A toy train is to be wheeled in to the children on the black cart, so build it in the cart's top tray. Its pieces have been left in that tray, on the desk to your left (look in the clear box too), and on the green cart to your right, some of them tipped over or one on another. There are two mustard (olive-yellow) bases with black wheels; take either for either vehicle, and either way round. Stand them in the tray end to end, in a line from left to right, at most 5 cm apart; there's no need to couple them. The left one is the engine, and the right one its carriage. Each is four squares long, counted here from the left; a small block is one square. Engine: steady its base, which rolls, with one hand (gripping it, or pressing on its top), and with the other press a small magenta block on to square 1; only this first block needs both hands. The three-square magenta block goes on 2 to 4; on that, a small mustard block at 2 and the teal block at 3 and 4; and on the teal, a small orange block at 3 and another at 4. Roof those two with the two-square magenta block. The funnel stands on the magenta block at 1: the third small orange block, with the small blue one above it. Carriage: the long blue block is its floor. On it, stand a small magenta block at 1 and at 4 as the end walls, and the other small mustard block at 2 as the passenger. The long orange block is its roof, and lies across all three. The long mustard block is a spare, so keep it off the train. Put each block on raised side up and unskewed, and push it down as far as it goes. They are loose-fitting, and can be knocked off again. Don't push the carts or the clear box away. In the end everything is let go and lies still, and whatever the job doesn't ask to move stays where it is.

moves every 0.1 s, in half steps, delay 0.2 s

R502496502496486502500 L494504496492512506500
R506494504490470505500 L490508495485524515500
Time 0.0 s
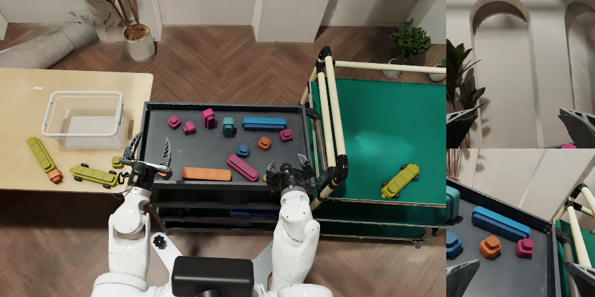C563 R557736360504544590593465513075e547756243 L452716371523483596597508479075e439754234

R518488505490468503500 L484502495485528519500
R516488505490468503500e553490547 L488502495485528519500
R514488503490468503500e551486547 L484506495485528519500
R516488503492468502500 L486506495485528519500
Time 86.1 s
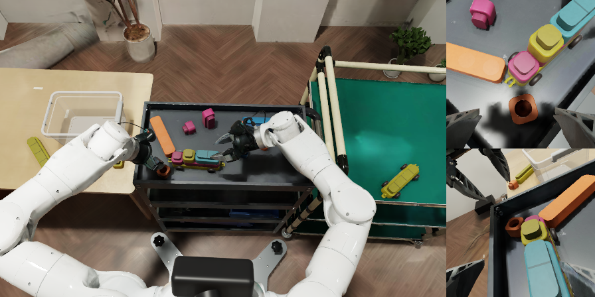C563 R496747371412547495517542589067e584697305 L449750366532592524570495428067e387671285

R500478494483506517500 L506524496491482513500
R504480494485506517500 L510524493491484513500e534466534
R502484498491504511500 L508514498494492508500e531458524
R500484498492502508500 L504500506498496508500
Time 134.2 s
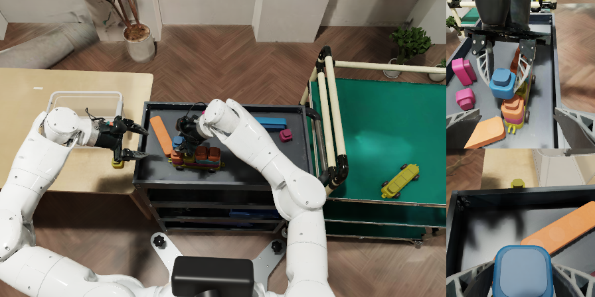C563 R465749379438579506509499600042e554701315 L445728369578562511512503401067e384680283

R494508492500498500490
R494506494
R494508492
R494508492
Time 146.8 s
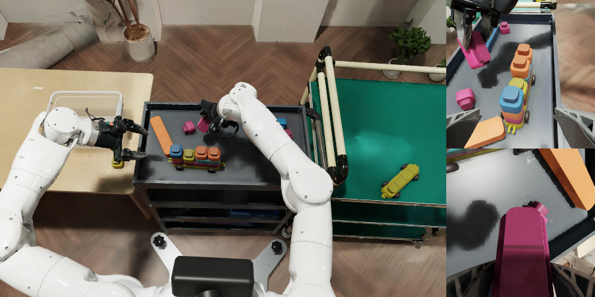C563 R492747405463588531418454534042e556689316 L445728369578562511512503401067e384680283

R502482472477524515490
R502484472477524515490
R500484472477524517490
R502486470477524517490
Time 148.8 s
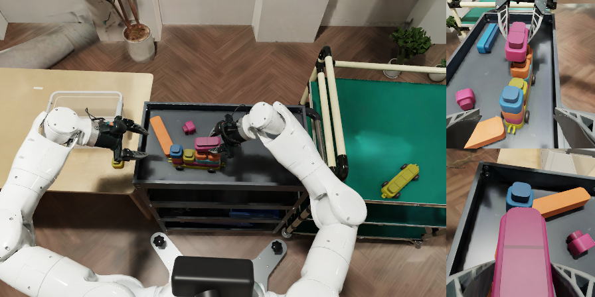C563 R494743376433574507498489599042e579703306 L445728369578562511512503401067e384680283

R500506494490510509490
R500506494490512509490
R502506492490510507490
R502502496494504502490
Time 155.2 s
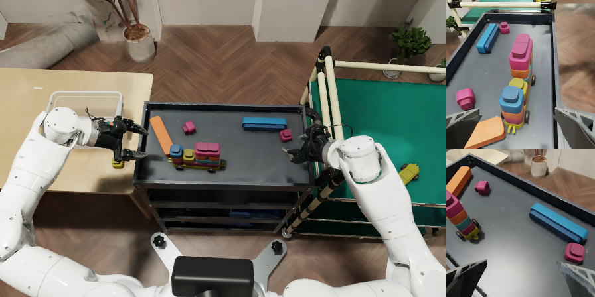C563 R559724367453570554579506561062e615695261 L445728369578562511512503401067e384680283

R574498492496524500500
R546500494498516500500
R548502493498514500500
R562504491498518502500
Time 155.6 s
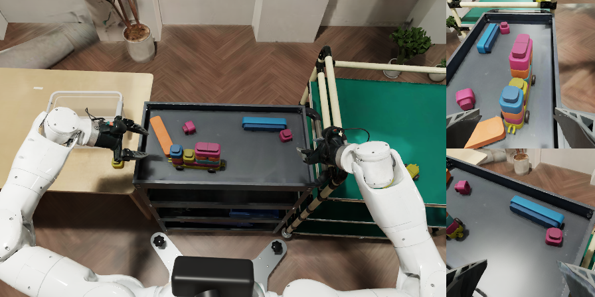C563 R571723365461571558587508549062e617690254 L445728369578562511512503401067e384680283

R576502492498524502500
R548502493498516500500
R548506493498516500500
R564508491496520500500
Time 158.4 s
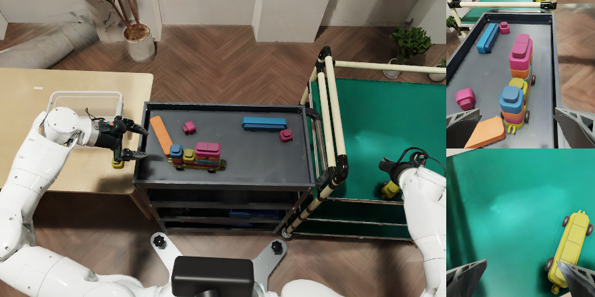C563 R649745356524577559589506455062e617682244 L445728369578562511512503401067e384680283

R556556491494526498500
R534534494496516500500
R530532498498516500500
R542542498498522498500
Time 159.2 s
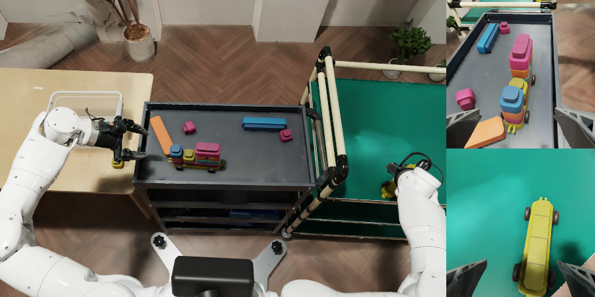C563 R665761355540579547573503432062e617693252 L445728369578562511512503401067e384680283

R516526501498512498500
R514520499500510498500
R512516499500508500500
R510514497498506500500
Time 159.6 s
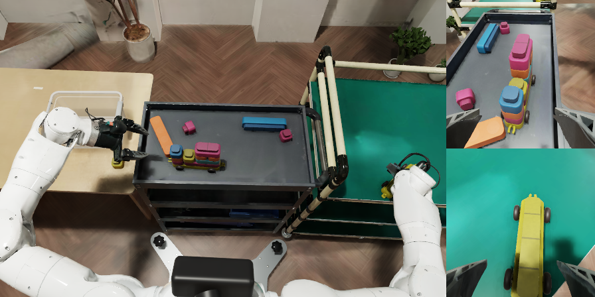C563 R669766355545579542567501426062e615698256 L445728369578562511512503401067e384680283

R508512500498506498500
R508512498498506498500
R508512500
R510510499500506500500
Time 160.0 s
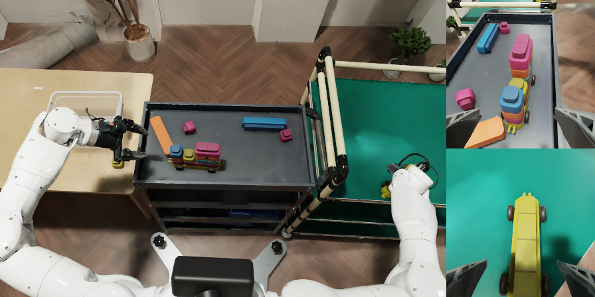C563 R670768355547579540564500423062e615700258 L445728369578562511512503401067e384680283

R504508500
hold
hold
hold
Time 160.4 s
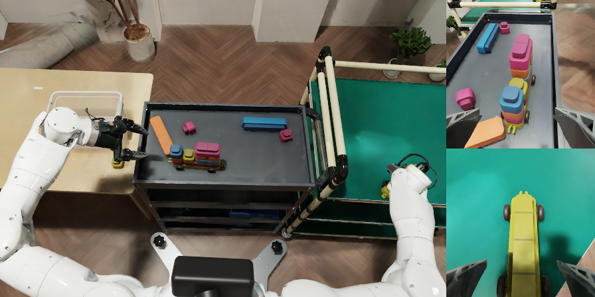C563 R671770355548579538562500421062e614702260 L445728369578562511512503401067e384680283

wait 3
R510528505
R519556511
R514548505
R516542503
R521554511498502500500
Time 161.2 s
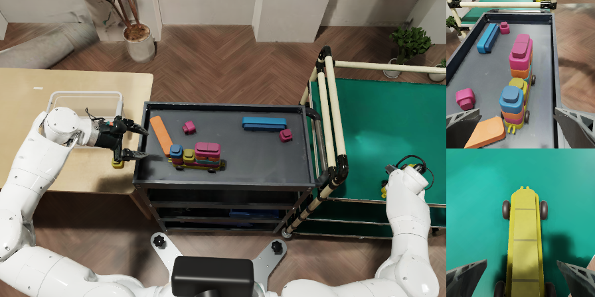C563 R673777357548579538562501421062e612705264 L445728369578562511512503401067e384680283

R516558507
R514544505
R514526499
R506516500
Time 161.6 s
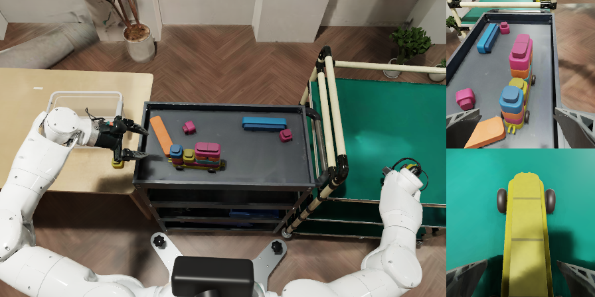C563 R676787359548579537561500421062e608710271 L445728369578562511512503401067e384680283

R506504500500500498460
R500502502500500498460
R500500500500498500460
R500502500500498500460
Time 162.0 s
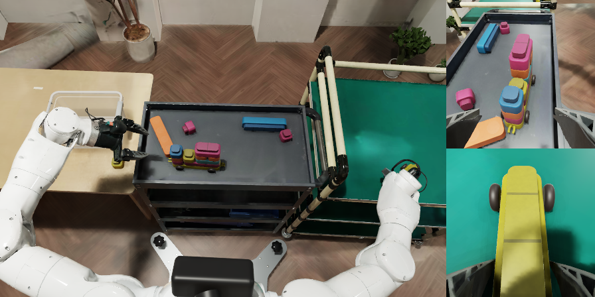C563 R677790359549579537561500421045e606711274 L445728369578562511512503401067e384680283

R500502498500500500460
R500502498500500500460
R496466500500496500490
R494432500500492500490
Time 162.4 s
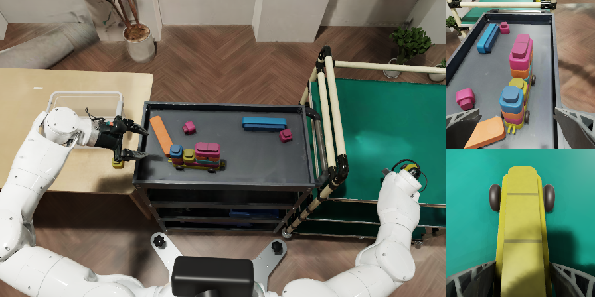C563 R677790359549579537561500421042e606711273 L445728369578562511512503401067e384680283

R482410507504478500490
R462414508504464500490
R450414507502462498490e529458436
R439414511502462498490e521458445
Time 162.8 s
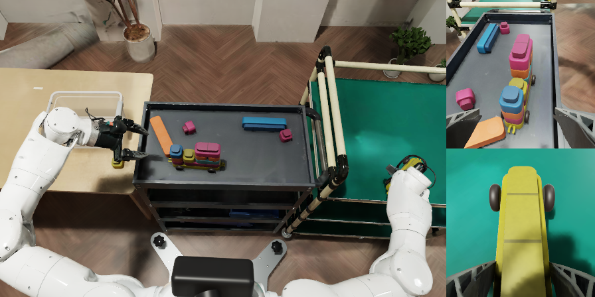C563 R675776359544579543570500428042e611705265 L445728369578562511512503401067e384680283

R429414514504462500490
R428414510502462500490
R420418510502462498490
R421416512504464498490
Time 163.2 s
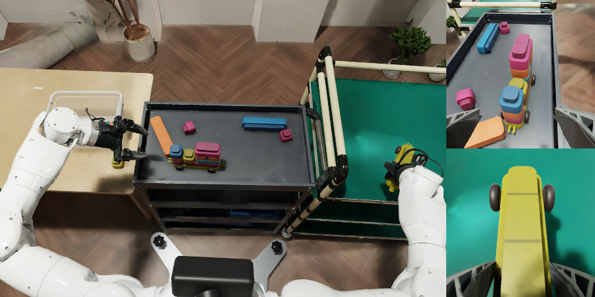C563 R662759361530578554587501450042e616695254 L445728369578562511512503401067e384680283

R417420513504464498490
R417422513504464498490
R410426511502464500490
R410426511502464498490
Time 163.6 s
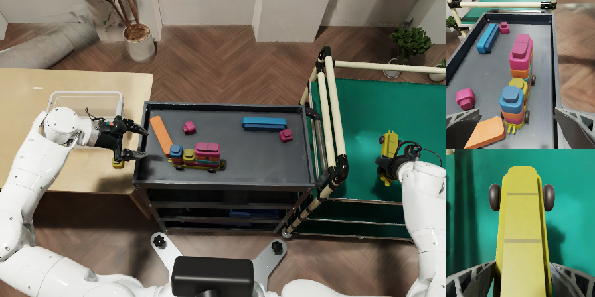C563 R645743363515577561597500475042e617687248 L445728369578562511512503401067e384680283

R423440512504468498490
R434454510504474498490
R438460507502476498490
R462470506502484500490
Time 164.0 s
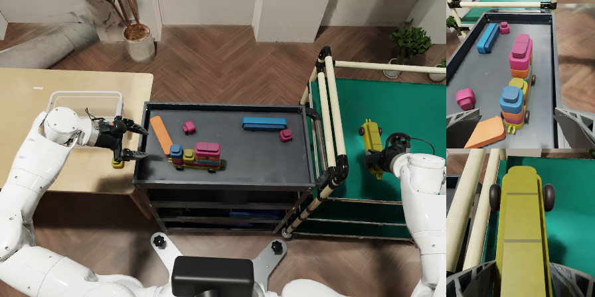C563 R628731364500577564600500500042e617684246 L445728369578562511512503401067e384680283

R458478508502484500490
R442478507500478498490
R430474510500474498490
R432480510500474498490
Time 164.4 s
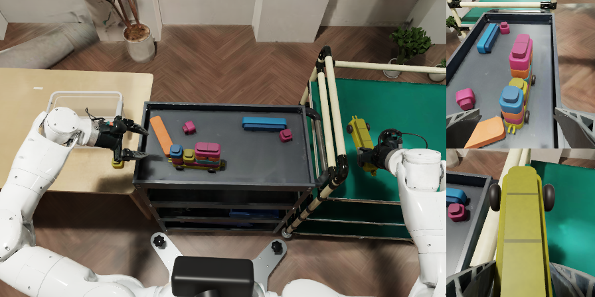C563 R617727365492577563599499514042e617685247 L445728369578562511512503401067e384680283

R428490508500474498490
R432492508498476498490
R434498508498476498490
R432504508500474498490
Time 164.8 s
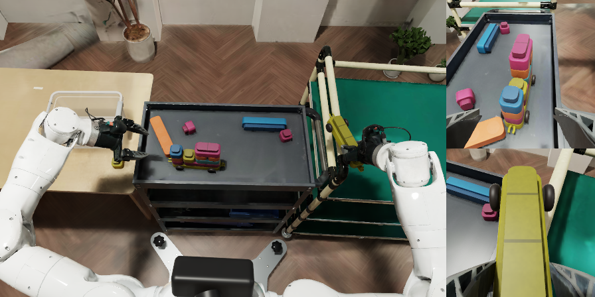C563 R603724367481578560595498533042e617687251 L445728369578562511512503401067e384680283

R434508506500474500490
R436516505498476500490
R436522505500474500490
R438524505500474500490
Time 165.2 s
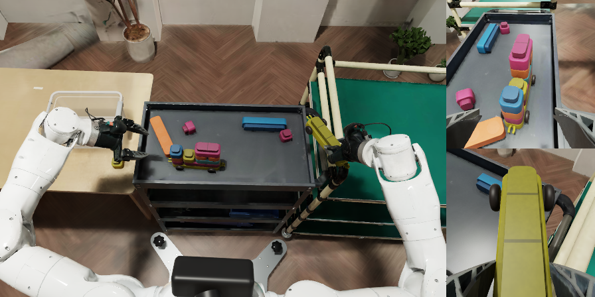C563 R589726368471579554587498549042e616688256 L445728369578562511512503401067e384680283

R442528505500476498490
R440532505500474500490
R446534503498476500490
R448538505498476500490
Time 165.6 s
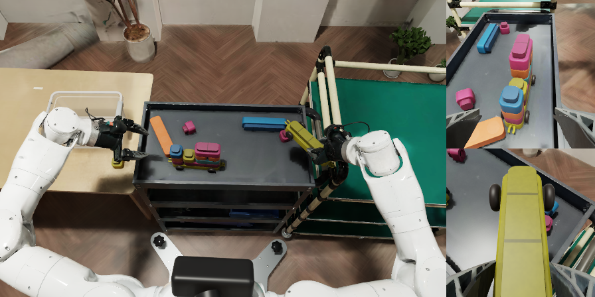C563 R576732369462579548576497565042e615691262 L445728369578562511512503401067e384680283

R446540507500474500490
R450540505500476500490
R452544503500476500490
R452550503500474500490
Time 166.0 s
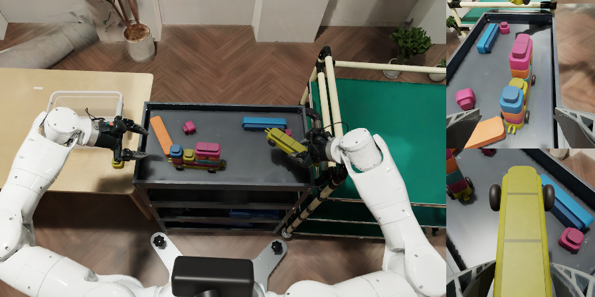C563 R565740370453579539562498578042e613694269 L445728369578562511512503401067e384680283

R454550502498476500490
R458550502498476500490
R458554502498474502490
R464550502498476500490
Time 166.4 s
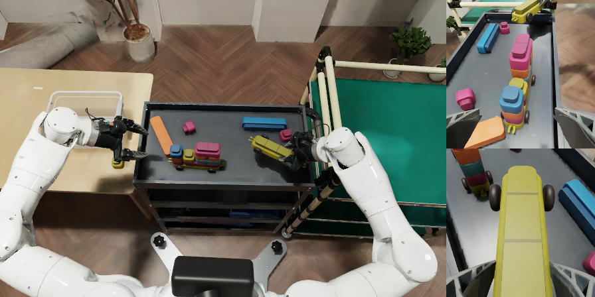C563 R555749371447579530547498588042e609697276 L445728369578562511512503401067e384680283

R468552502500476500490
R470550502500476500490
R476548499498480500490
R486528501498488500490
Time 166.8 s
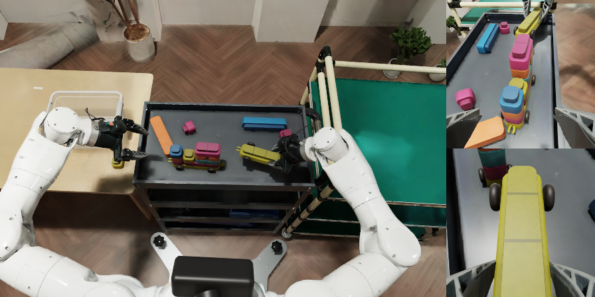C563 R546760371442579519529498596042e605701283 L445728369578562511512503401067e384680283

R492524500498490500490
R492524500500488500490
R492524500500490500490
R494520500500492500490e487516511
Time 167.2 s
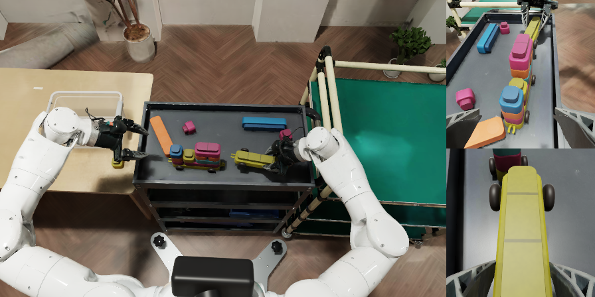C563 R543766371440579512518499598042e601703287 L445728369578562511512503401067e384680283

R496518498500492500490
R496512500500494502490
R496510502500496500490
R496510500500494500490
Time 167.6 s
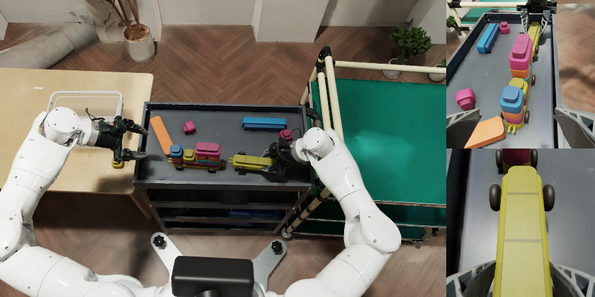C563 R542770371439579508512499599042e598706290 L445728369578562511512503401067e384680283

R496512498500494500490
R498510500500496500490
R498506500
hold
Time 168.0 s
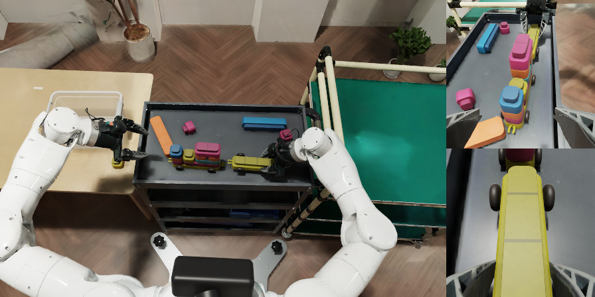C563 R541772371439579506508498600042e597706291 L445728369578562511512503401067e384680283

hold
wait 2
R500506498
R498512498
R498516498
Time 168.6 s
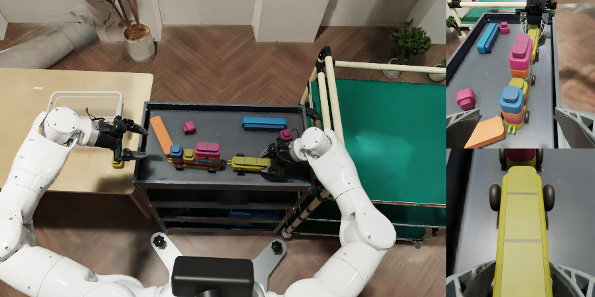C563 R541773371438579506508499600042e596707291 L445728369578562511512503401067e384680283

R500516500
R502514500
R500512502
R500512502
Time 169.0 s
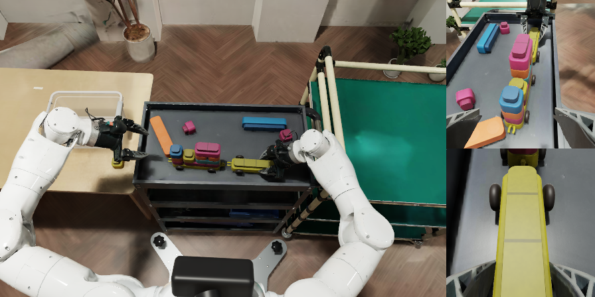C563 R541776371438579506507499600042e595708292 L445728369578562511512503401067e384680283

R500512500
R500510500
R500504502
R500500502
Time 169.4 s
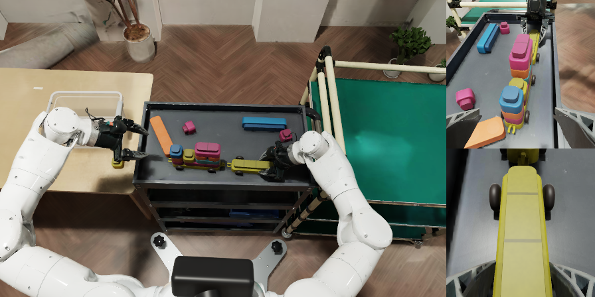C563 R541778371438579506507499600042e595709292 L445728369578562511512503401067e384680283

hold
hold
R500500500500500500516 L530504498512502505500
R500500500500500500516 L560506499523504511500
R500500500500500500514 L554502493519506509500
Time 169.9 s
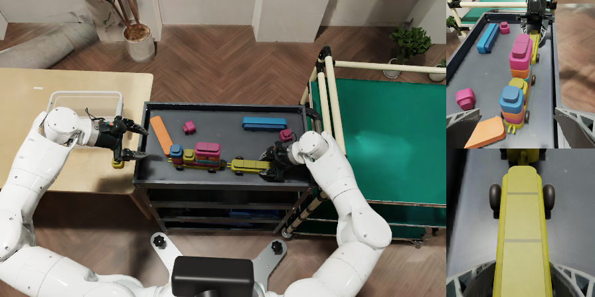C563 R540779371438579506507499600042e595709292 L446729369577562513512505401067e384680282

R510472499 L548500495519504509500
R518444499 L554502499523504511500
R518438505 L554500493519506509500
R513444521512502491512 L556502495519504511500
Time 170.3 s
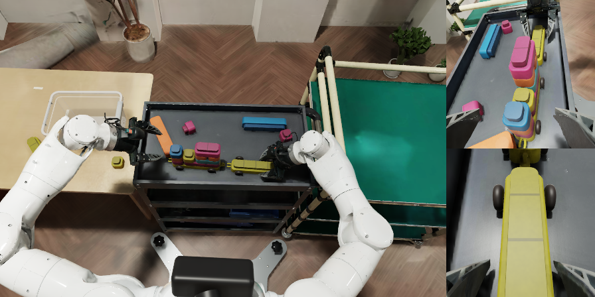C563 R542776370439579505507499600057e596708291 L457730369573566520508521403067e383680281

R516446539519504481512 L564504497525504513500
R510452536517502485506 L558502493521506509500
R510468544517502485500 L558502493519506511500
R517478559521504479500 L566504496523506515500e511508521
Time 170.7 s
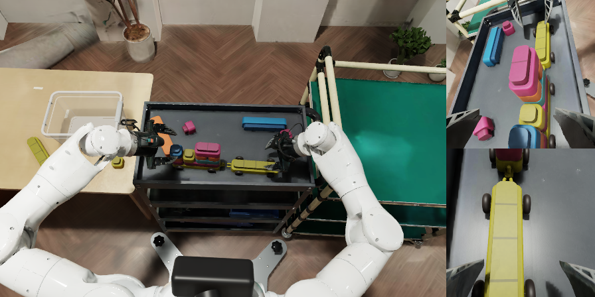C563 R545765375445583513509490599068e598702291 L468731368568567529504537407067e384679282

R509480548517502485500 L558502493519506509500e509510520
R511486547517502485500 L557514489517506509500
R515492561521502481500 L564514495523506513500
R507492550517502487500 L560506491517506509500
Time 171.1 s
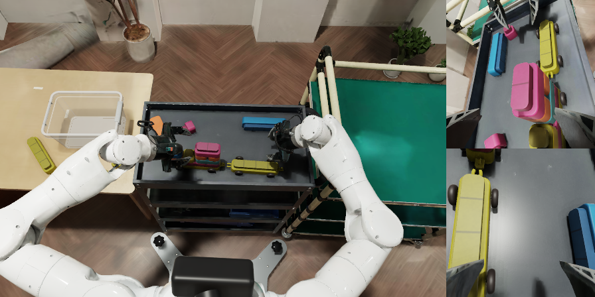C563 R548760385456586525509476597068e597700293 L479731369563568538498550414067e385680285

R511494547517502485500 L560508491517506511500
R515496559521504481500 L568506496525506513500
R507496548515502487500 L561508489517508509500
R510504542515502485500 L561510489517508511500
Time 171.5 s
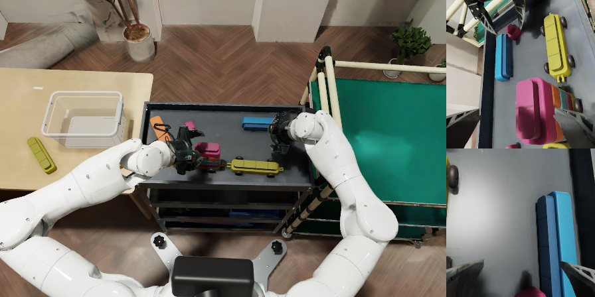C563 R551759397468587539507462592068e594699296 L490732369558566547492563423067e389679291

R513508551523504481500 L568508496525506515500e541512548
R504506538517502485500e484516509 L561508487517508509500e534514540
R501506512504500494500e492514502 L559512487514506507500
L556510497521504511500
